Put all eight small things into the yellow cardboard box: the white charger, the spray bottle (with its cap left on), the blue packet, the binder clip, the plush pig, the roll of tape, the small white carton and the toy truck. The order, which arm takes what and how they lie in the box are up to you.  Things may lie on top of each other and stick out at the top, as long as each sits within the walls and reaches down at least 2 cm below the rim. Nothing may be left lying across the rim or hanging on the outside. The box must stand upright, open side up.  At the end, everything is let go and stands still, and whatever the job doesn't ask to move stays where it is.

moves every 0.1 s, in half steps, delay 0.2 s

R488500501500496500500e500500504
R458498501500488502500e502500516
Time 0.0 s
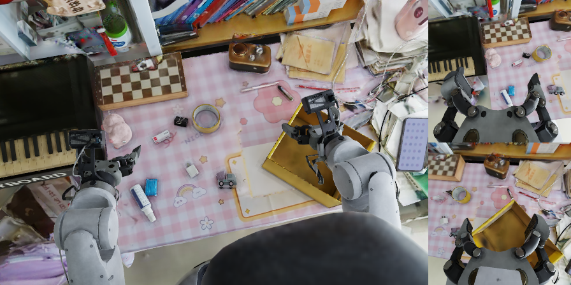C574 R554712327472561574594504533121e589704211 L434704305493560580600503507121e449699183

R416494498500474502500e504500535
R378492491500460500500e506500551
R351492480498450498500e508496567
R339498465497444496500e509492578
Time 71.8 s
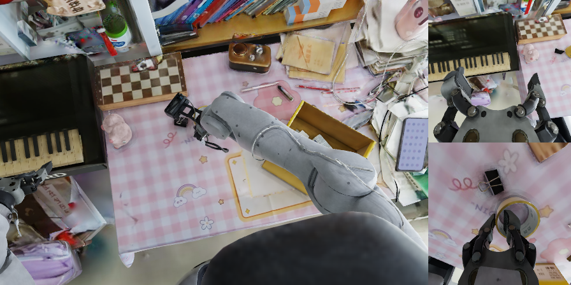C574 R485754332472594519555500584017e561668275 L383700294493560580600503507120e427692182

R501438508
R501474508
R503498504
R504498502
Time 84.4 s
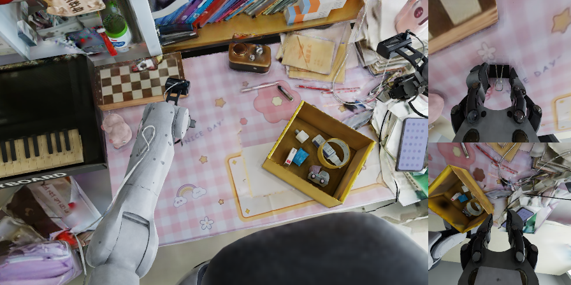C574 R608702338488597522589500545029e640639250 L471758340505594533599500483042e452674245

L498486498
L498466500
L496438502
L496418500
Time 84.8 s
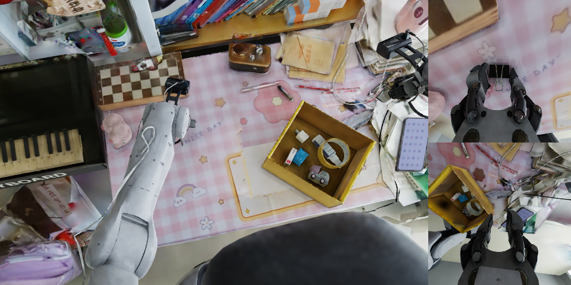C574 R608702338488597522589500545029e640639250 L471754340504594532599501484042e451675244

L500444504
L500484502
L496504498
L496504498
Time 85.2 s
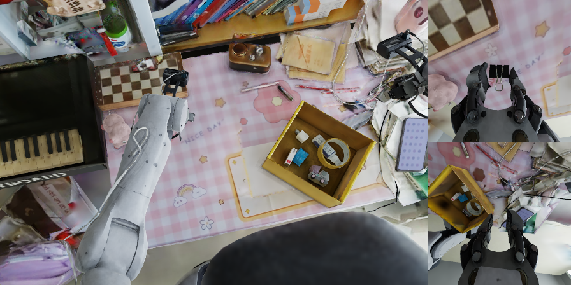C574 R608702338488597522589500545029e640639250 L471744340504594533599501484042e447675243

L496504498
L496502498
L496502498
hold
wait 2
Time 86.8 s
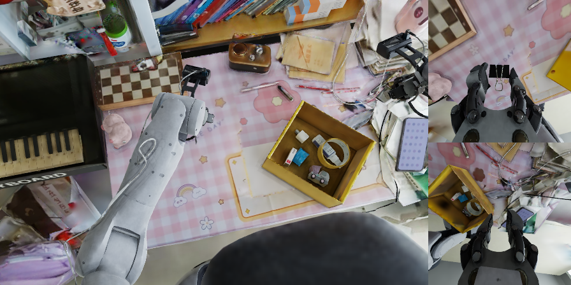C574 R608702338488597522589500545029e640639250 L488729335512593535597497474042e447678241

L565484482504512497490
L564482484504510497490
L571484480505510495490
L571488478504512497490
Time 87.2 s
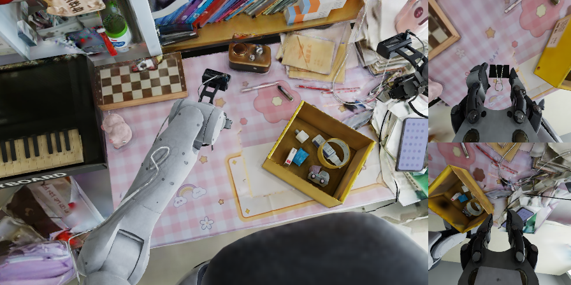C574 R608702338488597522589500545029e640639250 L500726331518591536594495468042e448679241

L569490480504512497490
L571490480504510497490e513496506
L569492480505510495490e513494508
L569490482504512497490
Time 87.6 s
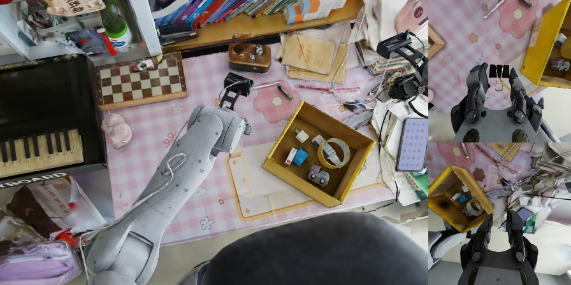C574 R608702338488597522589500545029e640639250 L514724327523590537592493461042e452679240

L569490482504512497490
L571490480504510497490
L567494480504510497490
L569498478505510495490
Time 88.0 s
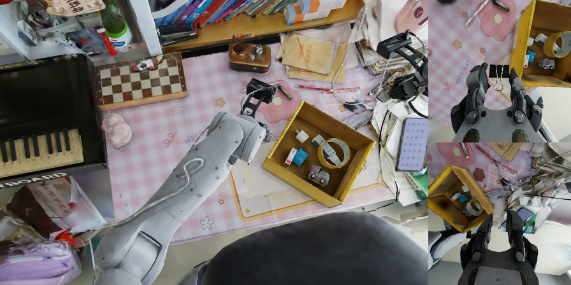C574 R608702338488597522589500545029e640639250 L528722323529588538588491454042e456679241

L569500480504510497490
L569502478502512496490e525492507
L569504478502512496490e525492507
L565504482504510497490
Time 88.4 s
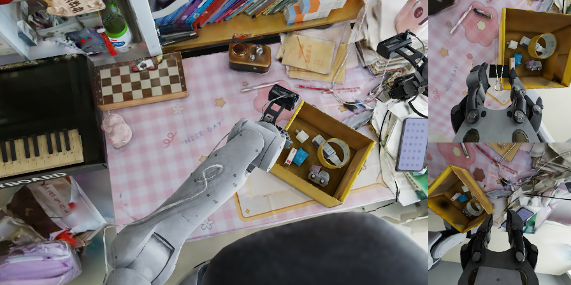C574 R608702338488597522590500545029e640639250 L541722318534586538585489448042e462679241

L567510482504510497490
L565518480504510497490
L559532479504510497490
L555542480502510496490
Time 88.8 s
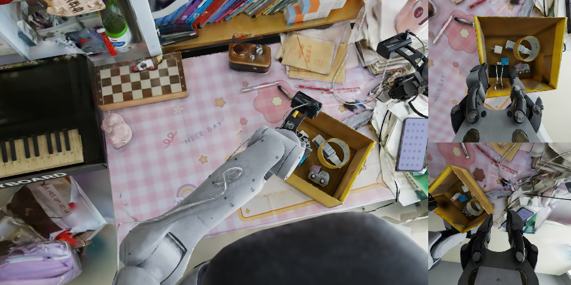C574 R608702338488597522590500545029e640639250 L554723315540584537580488442042e468678241

L538556484502508498490
L525562489502506498490
L511544493e506496503
L504536497e503494506
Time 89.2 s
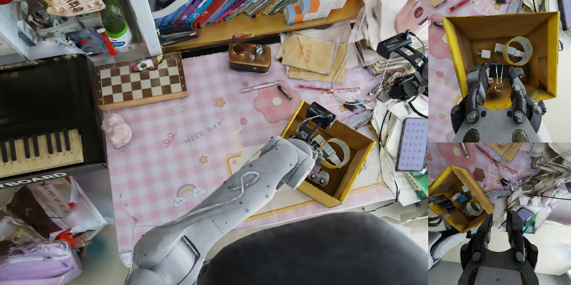C574 R608702338488597522590500545029e640639250 L564732312545582537576487437042e473679239

L500532504
L498538502
L502532498
L504526497
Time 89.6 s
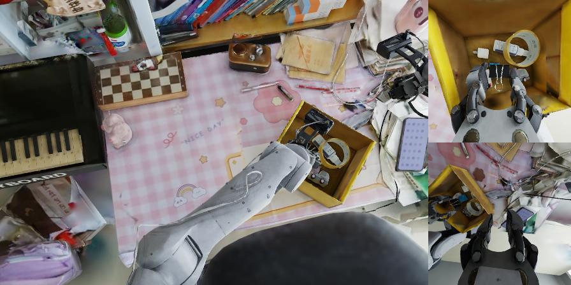C574 R608702338488597522590500545029e640639250 L564740312545582537576487436042e474679239

L502520498
L502516498
L502516498
L502516498
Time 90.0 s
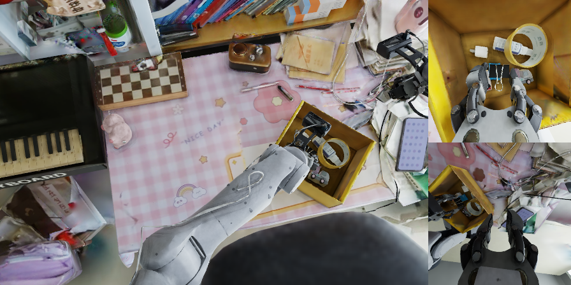C574 R608702338488597522590500545029e640639250 L565745311545582537576487436042e476679238

L502516498e501492508
L502510498e499492510
L498502504502502502514
L497500506502500502514
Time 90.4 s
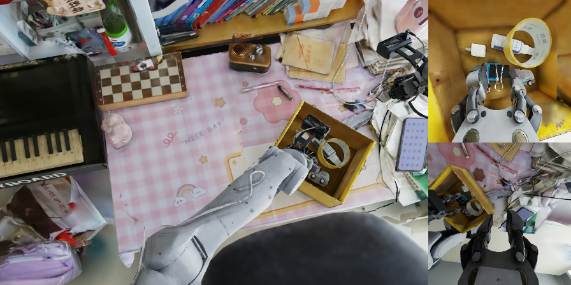C574 R608702338488597522590500545029e640639250 L565748310545582536576486436042e476679238

L498500504502500500512
hold
hold
hold
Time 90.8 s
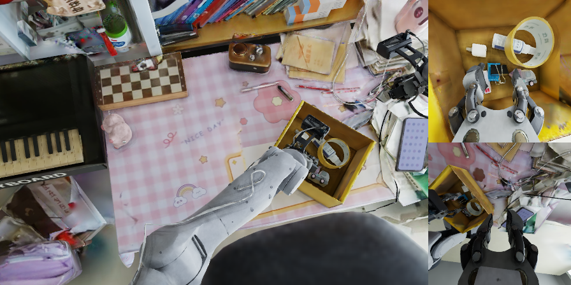C574 R608702338488597522590500545029e640639250 L565748311545582536576487436054e476678239

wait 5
R500500498 L500470500
R500498498502500498500 L500442500
L501422506
L499420506500498500500
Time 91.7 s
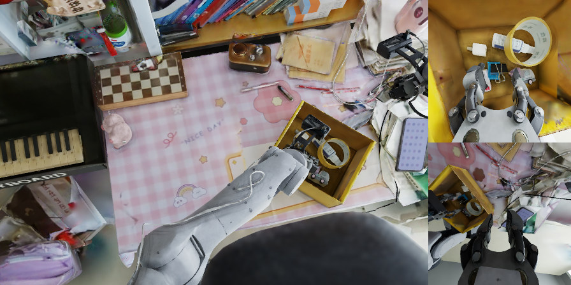C574 R608702338489597523590500544029e640639250 L565745310544582536576487436054e475678239

L497430506
L483434508500492502500
L463438510498488504500
L473460509500492502500
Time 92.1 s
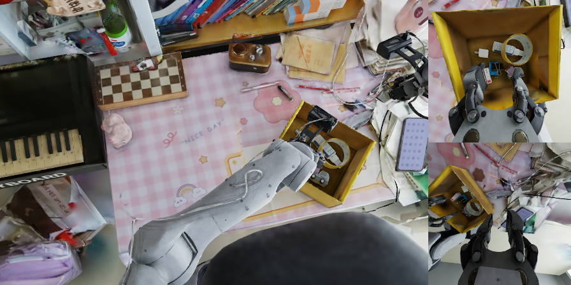C574 R608702338489597523590499545029e640639250 L564731311543583536577488437054e471677242

L465472510500492502512
L447474508495488505512
L434472514495484505517e458488513
L434474516497484506511
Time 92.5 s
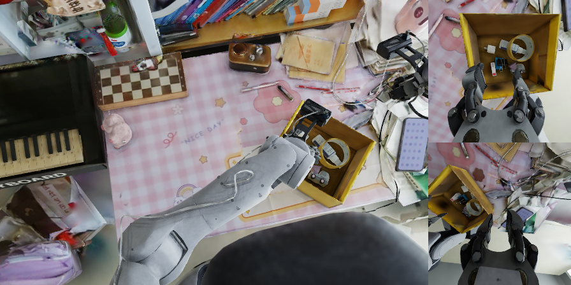C574 R608702338489597523590499545029e640639249 L555724312537585537582489444064e465676244

L430484512497484508516
Re502488500 L430488512497484508511
Re502488500 L430490514497484506516
L430492514497484506511
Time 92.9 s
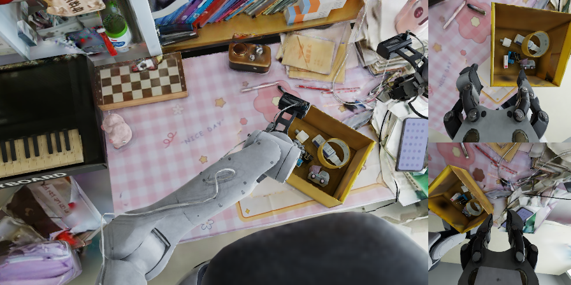C574 R608702338489597523590499545029e640639249 L543721314530587539588491453080e458674246

R500496502 L430494514497482506517
L430494514497482506512
L430496512495484507516
L428496512495484507511e461478507
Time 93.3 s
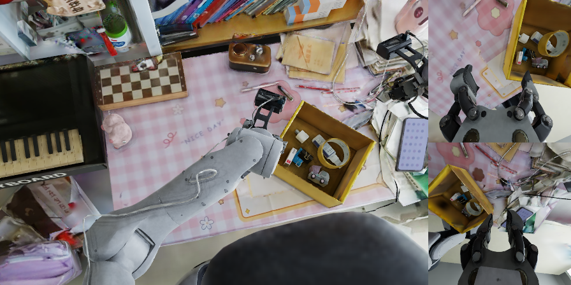C574 R608702338489597523590499545029e640638250 L529720316521589539593494464099e450673246

L430494514497484506507e459478507
L428496514497484508500
L428500510495484507500
L430500512497484506500
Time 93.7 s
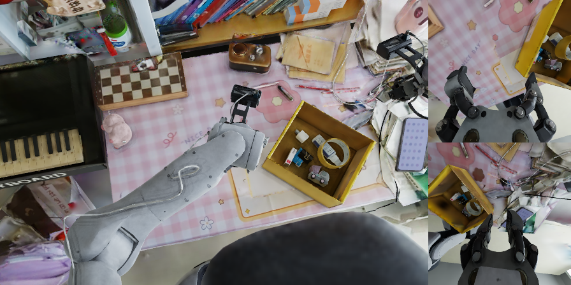C574 R608702338489597523590499545029e640638250 L513720318511592538597498477112e442670246

L428500514497482506500
L428498512497482508500
L430498512497484508500e467474504
L430500512497484506500e467472504
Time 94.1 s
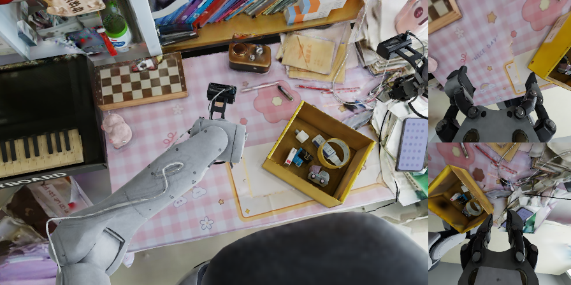C574 R608702338489597523590499545029e640638250 L499721319502593536599503488112e436668246

L428500514495484507500
Re500488500 L426502511495482507500
Re500488500 L428502512495482505500
L428504510495482505500
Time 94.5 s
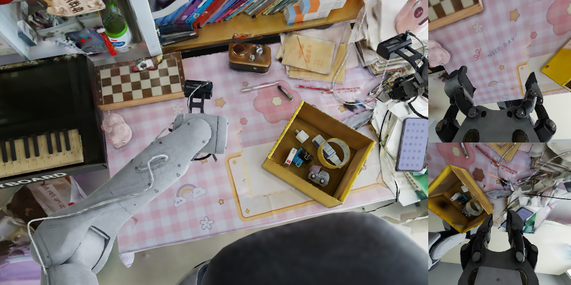C574 R608702338489597523589499545029e640637250 L486721321495594534600506497112e431665246

L428502512497482508500
L428502512497484508500
L428504512495484507500e479474504
L428506512495482505500e481472504
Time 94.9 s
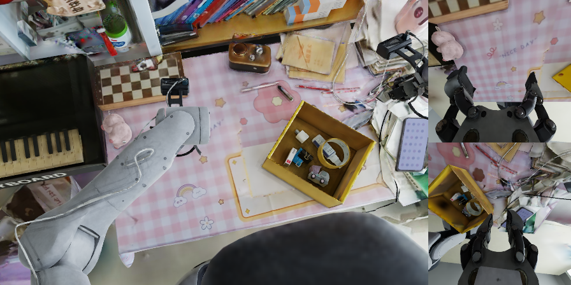C574 R608702338489597523589499545029e640636250 L472722323487594530599511509112e427662245

L426502513497482508500
L426504511497482508500
L428506510495482507500
L428508510495482507500
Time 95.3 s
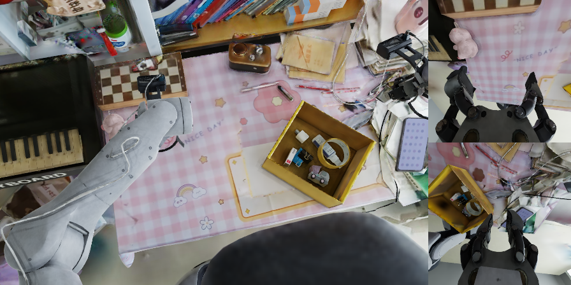C574 R608702338489597523589499545029e641636250 L458724325479594525597516520112e424659245

L428510510497484506500
L428510510497484506500
L428514510495482505500e499482508
L437514509495484505500e505482513
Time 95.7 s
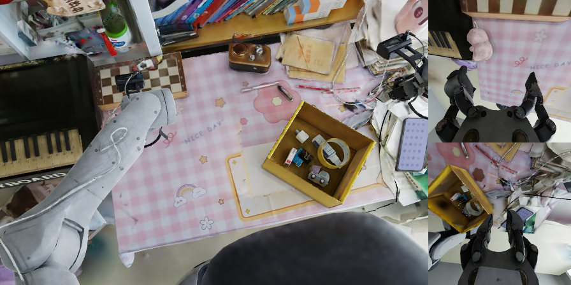C574 R608702338489597523589499545029e641636250 L442726327471594519592522531112e423657245

L459504507497490506500
L473512507498492504500
L477520505498492502500
L473522503498492502500
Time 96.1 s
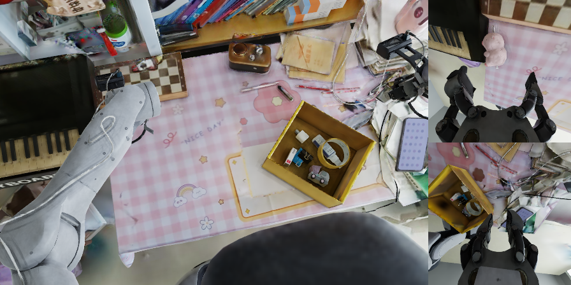C574 R608702338489597523589499545029e641636250 L432729328466593514589526538112e423656246

Re500488500 L482520500498494502500
Re500488500 L488516501
L490512501498496500500
L490512501
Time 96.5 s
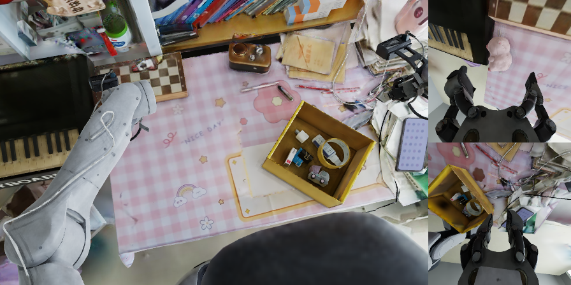C574 R608702337489597523590499545029e641635250 L428732329464592512586529541112e426656247

L494510501500496500500
L494510499
L494512499498496500500e507492507
L496508500e507490509
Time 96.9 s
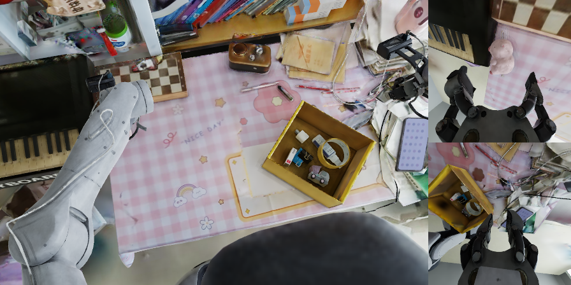C574 R608702338489597523590499545029e641635250 L425734329463592511585529543112e427657248

L496498503
L500496504
hold
L504498502
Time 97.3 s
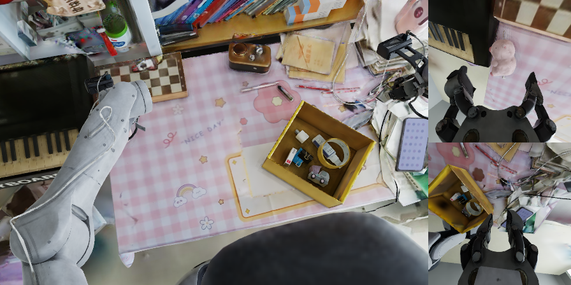C574 R608702338489597523590499544029e641635250 L424735329463592509585530544112e427656249

L504498502
L504498502
L504498502
L504498502
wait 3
L500518498
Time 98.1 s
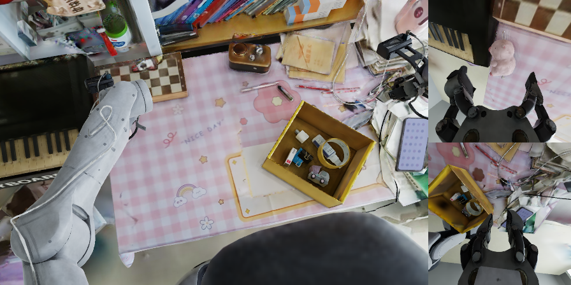C574 R608702338489597523590499545029e641635250 L425735329463592509585529544112e428656249

L498538496502498500500
L501564492
L501578492
L503580492
L503558490
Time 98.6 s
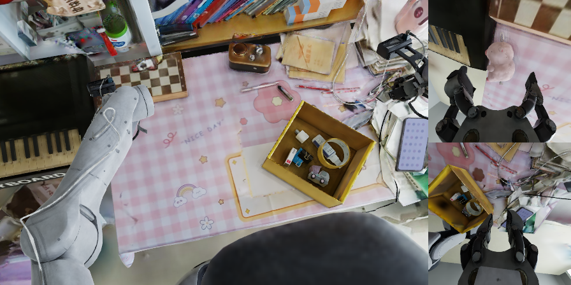C574 R608702338489597523590499545029e641635250 L424743330462592511584529545112e431659249

L503530490496498498460
L500508496498500498460
L500502498500500500460
L500502498500500500460
